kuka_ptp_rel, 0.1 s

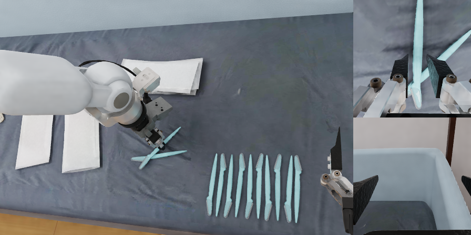R joints -111 81 39 124 15 18 -4, 373 -273 373, 100 3 3, 3 -100 -3, 97. L joints -16 -75 114 -59 -115 33 -1, 481 178 12, 0 0 -100, -60 -80 0, 22. Camera 149 -199 858, 41 34 -84, 16 -94 -30

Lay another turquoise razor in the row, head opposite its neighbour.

L: PTP_REL {A1 0.05, A2 -0.02, A3 0.02, A4 0.01, A5 -0.01, A6 0.01, A7 0.02}
L: GRIP(0.0)
